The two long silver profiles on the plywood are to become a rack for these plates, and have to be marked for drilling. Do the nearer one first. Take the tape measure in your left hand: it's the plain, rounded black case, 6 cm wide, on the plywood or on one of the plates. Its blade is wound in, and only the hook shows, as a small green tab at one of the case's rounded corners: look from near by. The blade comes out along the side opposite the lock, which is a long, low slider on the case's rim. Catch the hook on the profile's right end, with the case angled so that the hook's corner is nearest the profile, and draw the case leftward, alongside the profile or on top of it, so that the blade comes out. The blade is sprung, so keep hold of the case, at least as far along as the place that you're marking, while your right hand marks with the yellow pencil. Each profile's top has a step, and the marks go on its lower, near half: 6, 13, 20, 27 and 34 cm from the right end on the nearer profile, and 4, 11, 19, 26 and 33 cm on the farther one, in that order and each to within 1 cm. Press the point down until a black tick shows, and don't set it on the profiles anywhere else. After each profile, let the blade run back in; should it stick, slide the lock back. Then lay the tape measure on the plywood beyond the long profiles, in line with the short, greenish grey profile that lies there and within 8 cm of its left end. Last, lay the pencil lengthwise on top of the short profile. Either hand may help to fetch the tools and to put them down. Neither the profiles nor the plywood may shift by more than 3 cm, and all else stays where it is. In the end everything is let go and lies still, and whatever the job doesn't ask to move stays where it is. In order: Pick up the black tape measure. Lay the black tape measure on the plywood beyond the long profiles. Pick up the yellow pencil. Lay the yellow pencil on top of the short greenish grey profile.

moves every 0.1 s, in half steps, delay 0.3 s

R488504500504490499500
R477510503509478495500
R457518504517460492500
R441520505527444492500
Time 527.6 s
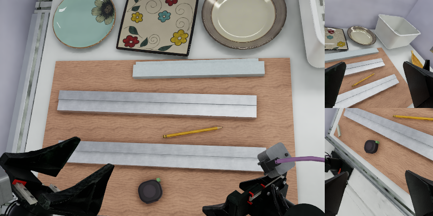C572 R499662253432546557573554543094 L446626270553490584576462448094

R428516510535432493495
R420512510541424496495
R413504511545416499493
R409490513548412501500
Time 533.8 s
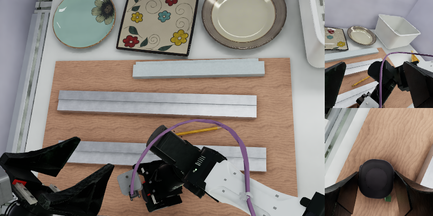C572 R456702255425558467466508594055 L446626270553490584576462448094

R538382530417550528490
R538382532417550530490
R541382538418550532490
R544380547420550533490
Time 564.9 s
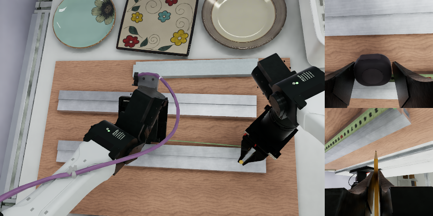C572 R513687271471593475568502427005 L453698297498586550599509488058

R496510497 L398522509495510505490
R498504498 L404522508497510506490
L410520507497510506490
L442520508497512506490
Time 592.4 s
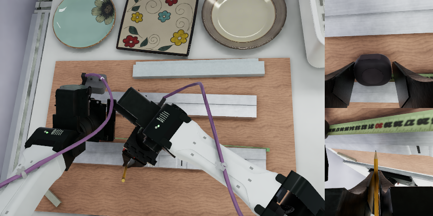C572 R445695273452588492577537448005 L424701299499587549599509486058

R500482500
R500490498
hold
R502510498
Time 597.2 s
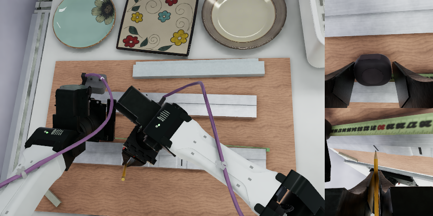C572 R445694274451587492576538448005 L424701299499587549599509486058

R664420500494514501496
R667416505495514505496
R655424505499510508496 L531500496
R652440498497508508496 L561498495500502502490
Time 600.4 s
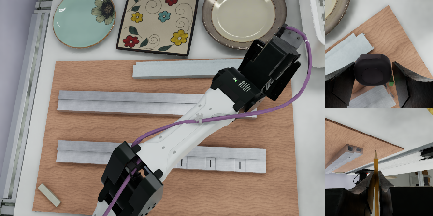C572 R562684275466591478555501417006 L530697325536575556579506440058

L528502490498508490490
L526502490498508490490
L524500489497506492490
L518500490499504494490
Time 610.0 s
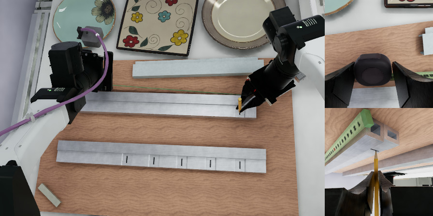C572 R515695303463591479555503417006 L423699335505573568598510482058

R500504502 L500496502
R500488502
R502470500
R496456501504498499496
R490440501506498499496
R467436501510496501496 L502496502
R450438497510494503496
R430450494511492506496
R418458494513494508496
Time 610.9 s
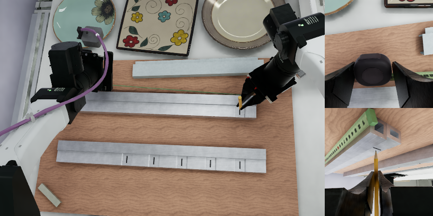C572 R516693305464592482555505417006 L423699335505573568598510482058

R426476497511496508496
R436486507513498510496
R456496510509502509496
R472506510507504507496
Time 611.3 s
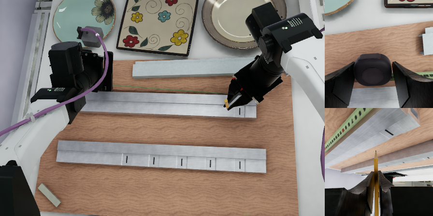C572 R506690303464592485560510421006 L423699335505573568598510482058

R485504506501504506496
R488494502501502504496
R489480504501502504496
R490480501
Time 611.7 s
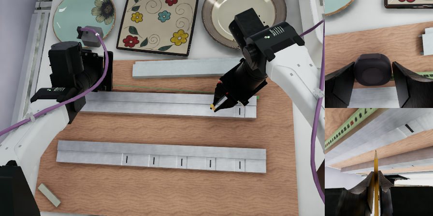C572 R500693304463592488561514422006 L423699335505573568598510482058

R492480501
R490480499
R492480499
R494482499
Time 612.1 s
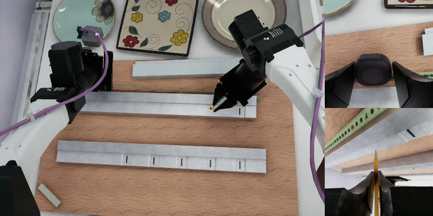C572 R500694304463592489561515422006 L423699335505573568598510482058

R496486499
R496490497
R497494495
R499498496
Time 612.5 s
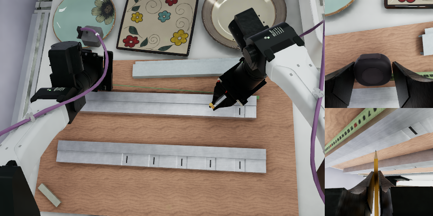C572 R499692305462592490560516421006 L423699335505573568598510482058

hold
hold
hold
hold
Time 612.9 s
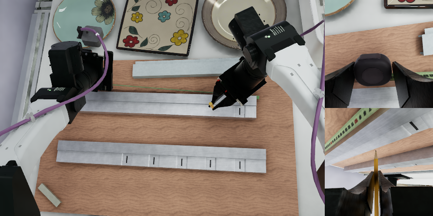C572 R499691305461592489559516421006 L423699335506573568598510482058

R500506500
R500512500
R500516500
R500522500
R500526500
R500528500
R500526502
R500526502
R500520502
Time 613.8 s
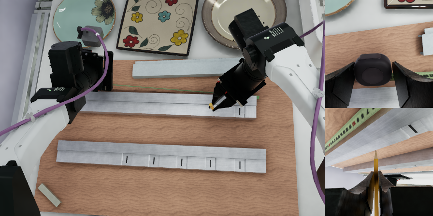C572 R499693304461591488559515421006 L423699335506573568598510482058

R500514502
R500510502
R500508502
R500508502
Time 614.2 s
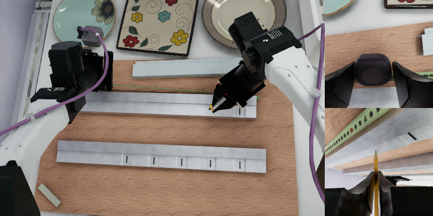C572 R499695304461591488559515421006 L423699335506573568598510482058

R500508500
R500508500
R502508500
R504506501
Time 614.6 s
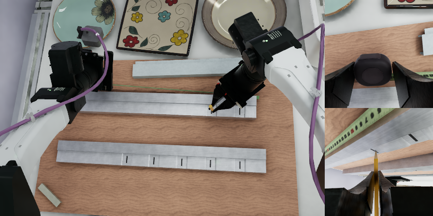C572 R499695304461591489559516421006 L423699335506573568598510482058

R506506501
R506506501
R506506501
R506506501
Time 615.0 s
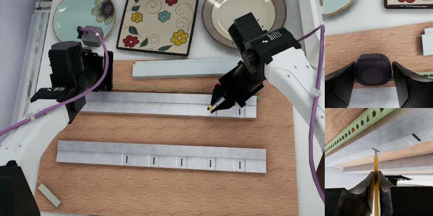C572 R498695304459590488559517421006 L423699335506573568598510482058

R504488499
R504470499
R500456500502500498496
R494440501506498499496
R467436503511494506496
R443436504516492513496
R419448502520488517496
R407460502523488520496
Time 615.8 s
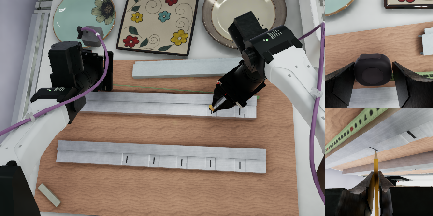C572 R499694304462592489560515421006 L423699335506573568598510482058

R411470513525490520496
R420478521525492522496
R444492522519496519496
R463504521512498514496
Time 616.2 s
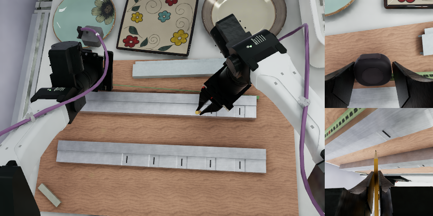C572 R489691302460592493565522427006 L423699335506573568598510482058

R479500517506500511496
R484488516506502511496
R486488512505500509496
R489490508503500508496
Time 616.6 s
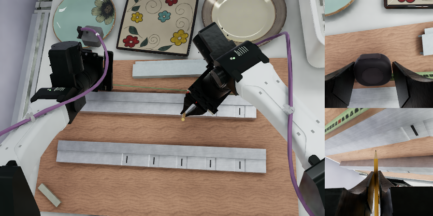C572 R481693303456590498566531432006 L423699335506573568598510482058

R489484508503500508496
R489482508503500508496
R489484506501500508496
R491484505501500506496
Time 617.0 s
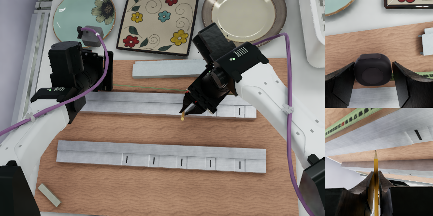C572 R481693304456590499566532432006 L423699335506573568598510482058

R492484503499500506496
R493486505
R495488503
hold
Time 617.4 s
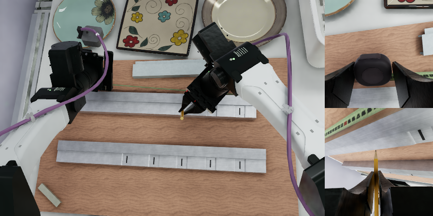C572 R480693304455589500565533432006 L423699335506573568598510482058

R503506496
R505508497
R505508497
R504508499
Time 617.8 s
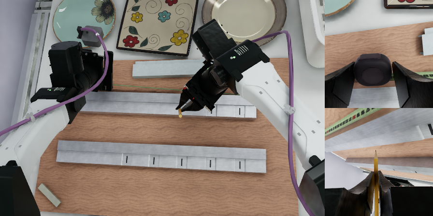C572 R479690305452588501565536433006 L423699335506573568598510482058

R504508499
R502506498
R502506500
R502504502
hold
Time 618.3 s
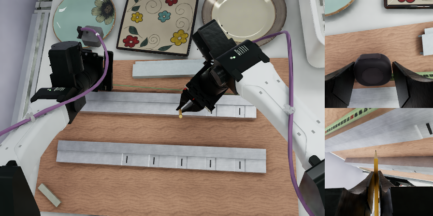C572 R479691304452588500565535432006 L423699335506573568598510482058

hold
hold
R502496502
R502496502
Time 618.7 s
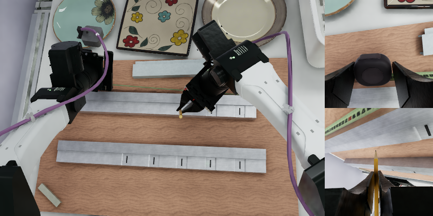C572 R479692304453588499565534432006 L423699335506573568598510482058

R502502502
R502508502
R502512502
R500518502
R500522502
R502528500
R502534498
R502536498
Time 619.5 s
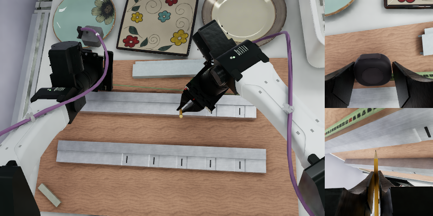C572 R479692305452588500565535432006 L423699335506573568598510482058

R502530498
R502524498
R503522496
R503520496
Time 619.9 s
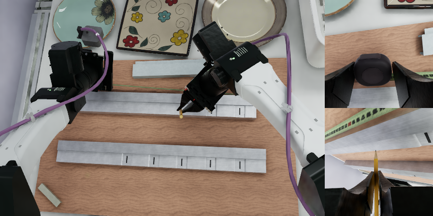C572 R479694305452588500565535432006 L423699335506573568598510482058

R503520496
R505520497
R503518496
R502510498
